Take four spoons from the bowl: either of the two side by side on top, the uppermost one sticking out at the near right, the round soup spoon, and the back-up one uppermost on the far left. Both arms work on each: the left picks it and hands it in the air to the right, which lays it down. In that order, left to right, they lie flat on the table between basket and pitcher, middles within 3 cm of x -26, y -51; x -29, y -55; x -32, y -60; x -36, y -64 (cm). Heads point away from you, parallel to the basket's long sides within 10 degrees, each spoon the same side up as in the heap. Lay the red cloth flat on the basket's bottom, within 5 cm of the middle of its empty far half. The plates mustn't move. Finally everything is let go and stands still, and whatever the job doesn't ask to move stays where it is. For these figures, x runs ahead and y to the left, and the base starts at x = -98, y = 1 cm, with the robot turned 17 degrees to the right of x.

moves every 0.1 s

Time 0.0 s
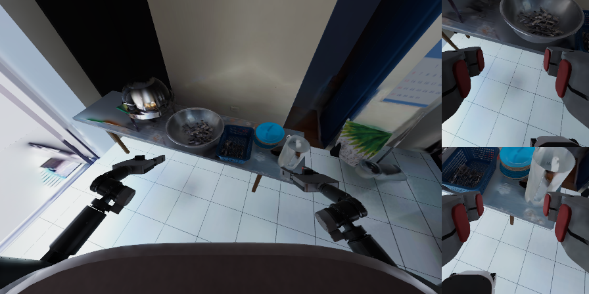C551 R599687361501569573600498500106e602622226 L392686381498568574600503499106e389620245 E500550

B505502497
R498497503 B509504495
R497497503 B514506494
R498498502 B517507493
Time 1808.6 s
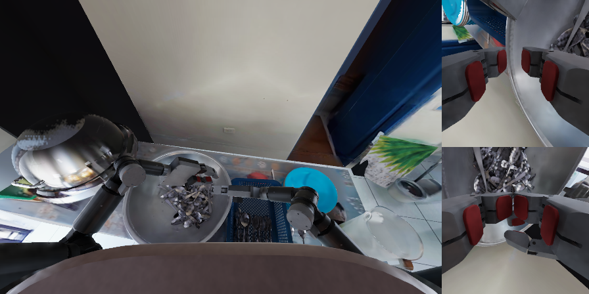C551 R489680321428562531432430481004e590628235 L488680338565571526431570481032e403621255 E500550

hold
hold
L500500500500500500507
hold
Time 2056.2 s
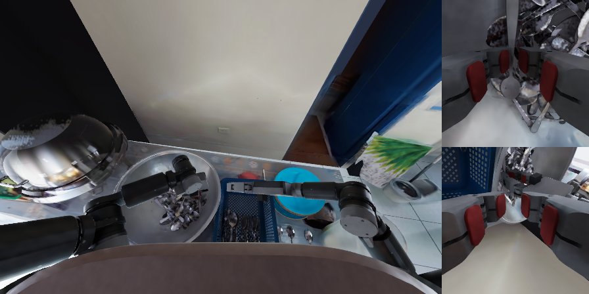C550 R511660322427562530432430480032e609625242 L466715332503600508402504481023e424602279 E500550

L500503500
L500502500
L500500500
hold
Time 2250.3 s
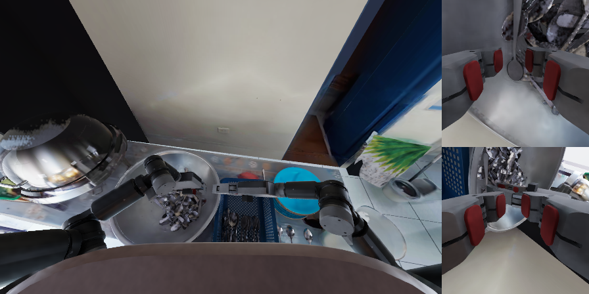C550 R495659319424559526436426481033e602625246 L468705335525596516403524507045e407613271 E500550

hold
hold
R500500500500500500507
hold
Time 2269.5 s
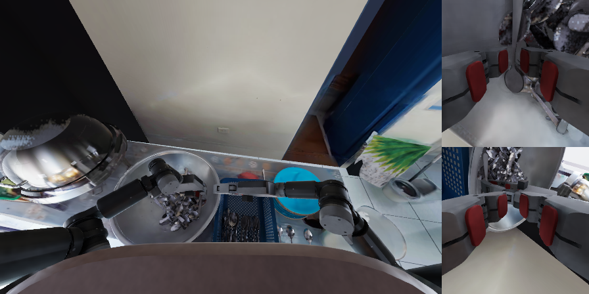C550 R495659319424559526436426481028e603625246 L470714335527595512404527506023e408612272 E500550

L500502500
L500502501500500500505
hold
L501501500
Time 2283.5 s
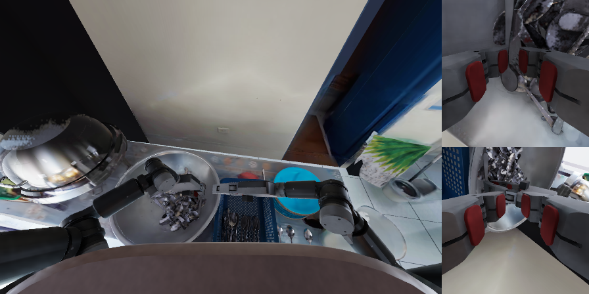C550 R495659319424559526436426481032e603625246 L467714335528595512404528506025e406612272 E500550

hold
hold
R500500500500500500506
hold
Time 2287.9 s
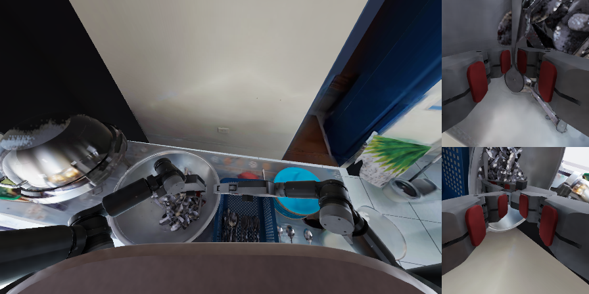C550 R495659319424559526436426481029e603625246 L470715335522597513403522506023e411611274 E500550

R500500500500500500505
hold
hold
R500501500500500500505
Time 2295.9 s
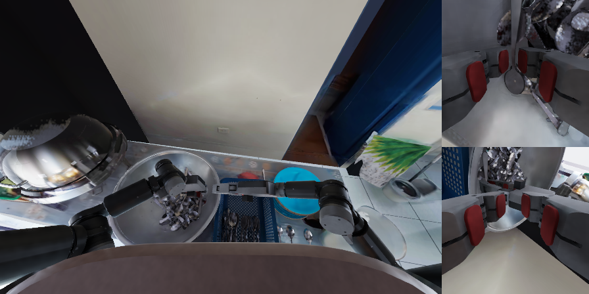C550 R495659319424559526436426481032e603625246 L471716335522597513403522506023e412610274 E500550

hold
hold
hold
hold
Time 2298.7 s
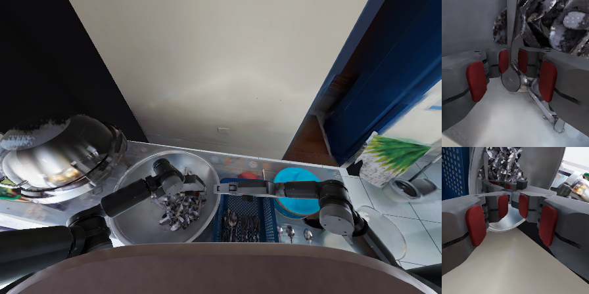C550 R495659319424559526436426481028e603625246 L468715336522597513403522506023e410611273 E500550

R500500500500500500505 L498500500
hold
L498500500
hold
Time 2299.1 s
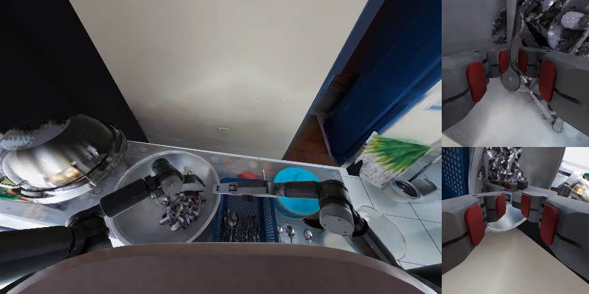C550 R495659319424559526436426481032e603625246 L468715336522597513403522506023e410611273 E500550

L498500500
hold
hold
hold
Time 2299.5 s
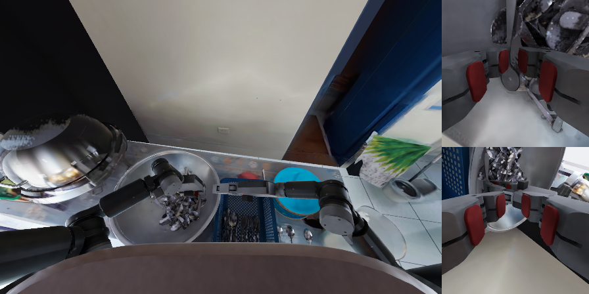C550 R495659319424559526436426481033e603625246 L468715336522597513403522506023e410611273 E500550

hold
hold
R499500500500500500505
hold
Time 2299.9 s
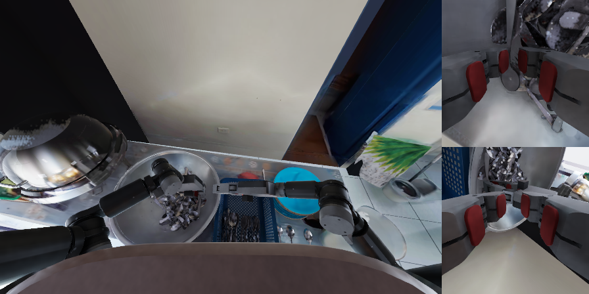C550 R495659319424559526436426481031e603625246 L467715336522597513403522506023e409611273 E500550

hold
R500500500500500500506
hold
hold
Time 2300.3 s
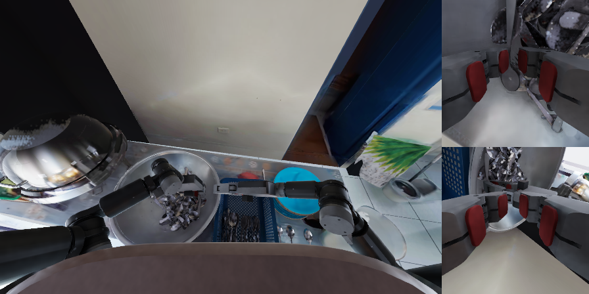C550 R495659319424559526436426481025e602625246 L467715336522597513403522506023e409611273 E500550

hold
hold
hold
hold
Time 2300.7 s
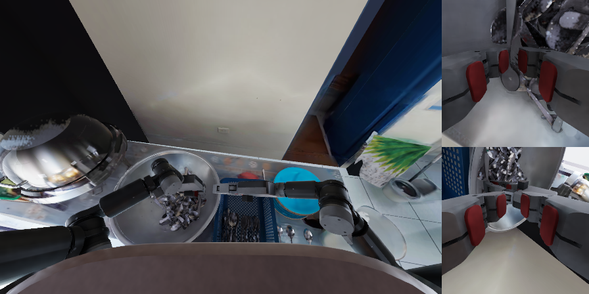C550 R495659319424559526436426481031e602625246 L467715336522597513403522506023e409611273 E500550

hold
hold
hold
R500501500500500500506
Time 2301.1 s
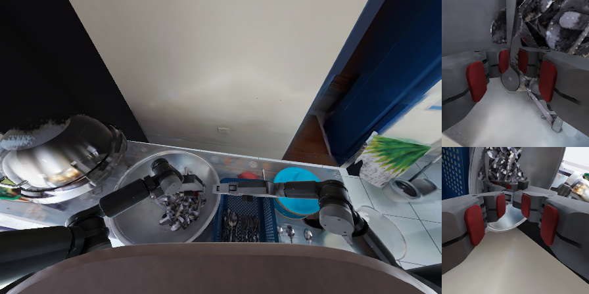C550 R495659319424559526436426481032e602625246 L467715336522597513403522506023e409611273 E500550

hold
hold
R500500500500500500506
hold
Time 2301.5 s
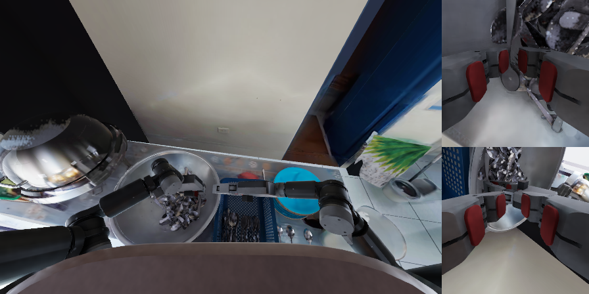C550 R495659319424559526436426481032e602625246 L467715336522597513403522506023e409611273 E500550

hold
R500501500500500500505
hold
hold
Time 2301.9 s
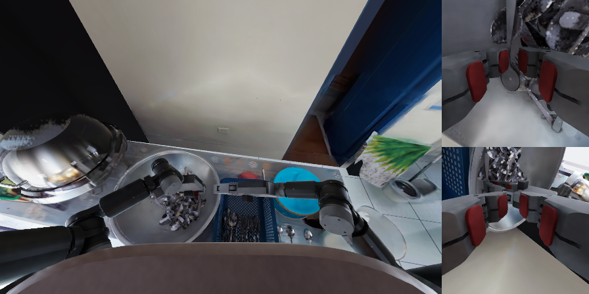C550 R495659319424559526436426481028e602625246 L467715336522597513403522506023e409611273 E500550

hold
hold
hold
hold
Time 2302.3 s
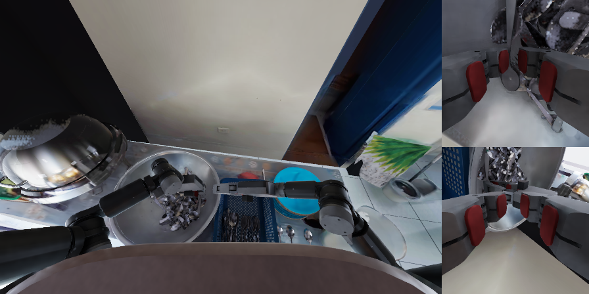C550 R495659319424559526436426481031e602625246 L467715336522597513403522506023e409611273 E500550

hold
hold
hold
R500500500500500500506
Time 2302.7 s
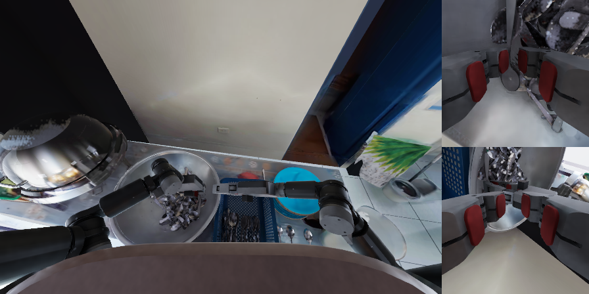C550 R495659319424559526436426481031e602625246 L467715336522597513403522506023e409611273 E500550

hold
hold
R500500500500500500507
hold
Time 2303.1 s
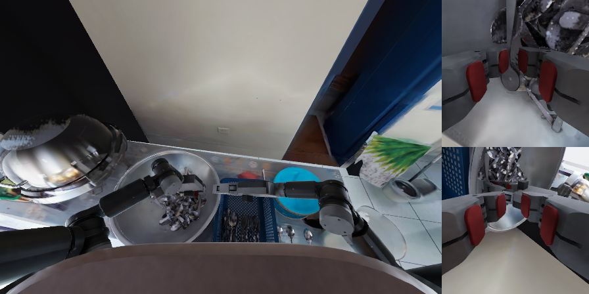C550 R495659319424559526436426481028e602625246 L467715336522597513403522506023e409611273 E500550

hold
hold
hold
hold
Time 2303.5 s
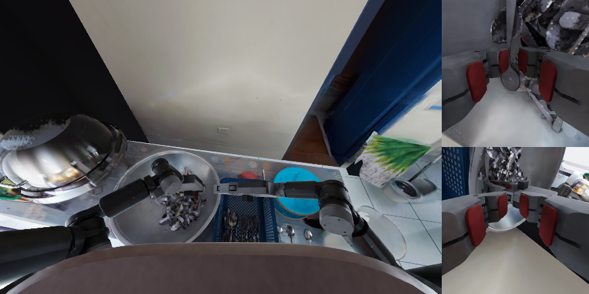C550 R495659319424559526436426481026e602625246 L467715336522597513403522506023e409611273 E500550

hold
hold
hold
hold
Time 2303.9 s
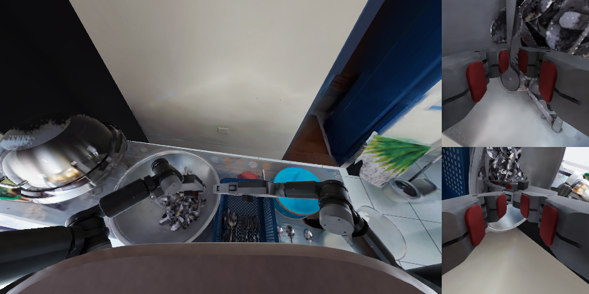C550 R495659319424560526436426481031e602625246 L467715336522597513403522506023e409611273 E500550

R500501500500500500505
hold
hold
R500500500500500500505
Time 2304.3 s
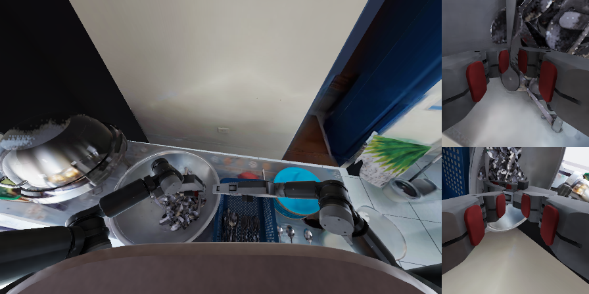C550 R495659319424560526436426481032e602625246 L467715336522597513403522506023e409611273 E500550

hold
hold
R500500500500500500505
hold
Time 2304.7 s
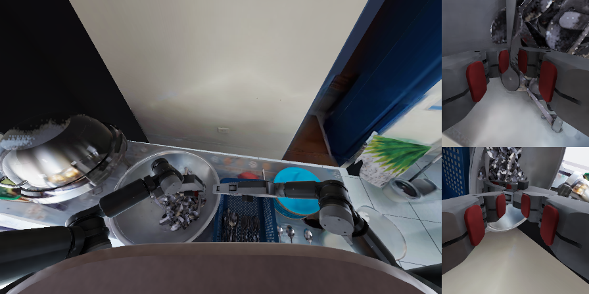C550 R496659319424560526436426481029e602625246 L467715336522597513403522506023e409611273 E500550

hold
hold
hold
hold
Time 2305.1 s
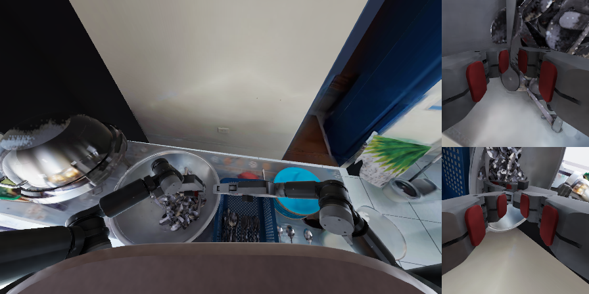C550 R496659319424560526436426481027e602625246 L467715336522597513403522506023e410611273 E500550

hold
R500501500500500500507
L501501500500500504500
L502500500500501508500
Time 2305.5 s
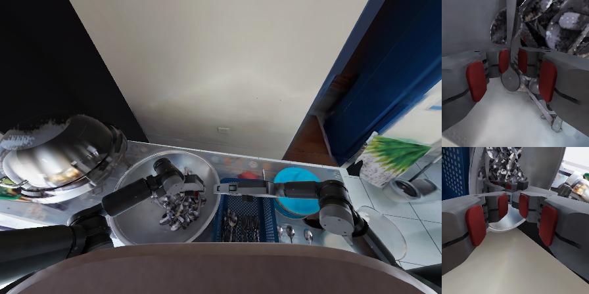C550 R496659319424560526436426482025e602625246 L467715336520597513402520506023e411611274 E500550

R500500500500500500505 L500500500500500500500
L500500500500500500500
L497502499500500503500
L502499500
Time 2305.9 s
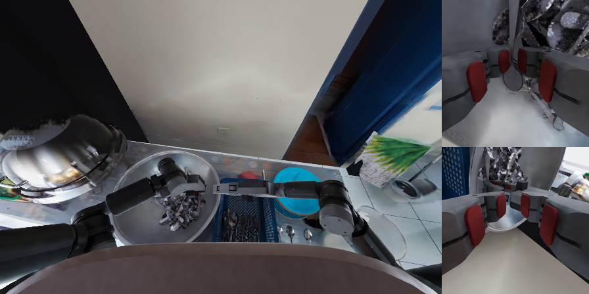C550 R496659319424560526436426482031e602625246 L468715336517598513402516506023e414609275 E500550

hold
hold
hold
R500500500500500500505
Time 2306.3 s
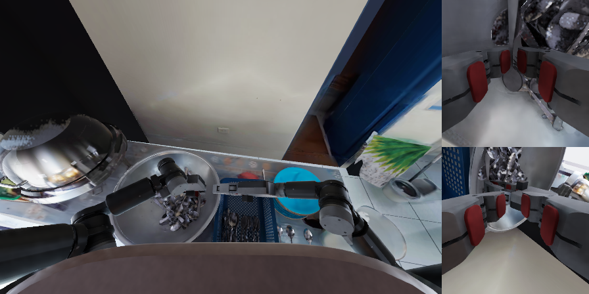C550 R496659319424560526436426482030e602625246 L468715335517598513402516506023e413609275 E500550

hold
hold
R500501500500500500506
hold
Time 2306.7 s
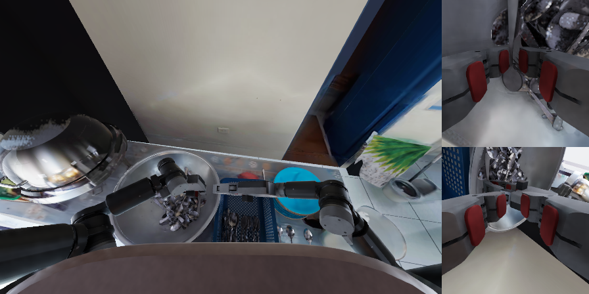C550 R496659319424559526436426482030e602625246 L468715335517598513401516506024e413609275 E500550

hold
R500500500500500500505
hold
hold
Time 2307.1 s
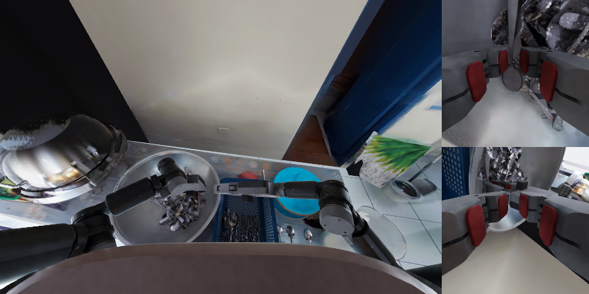C550 R496659319424559526436426482028e602625246 L468715335517598513401516506025e413609275 E500550

hold
R500501500500500500505
hold
hold
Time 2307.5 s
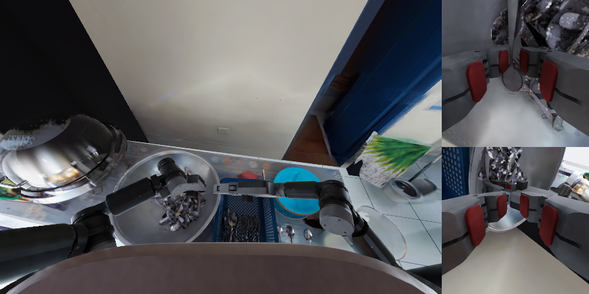C550 R495659319424559526436426482030e602625246 L468715335517598513401516506023e413609275 E500550

R500500500500500500505
hold
hold
R500500500500500500506
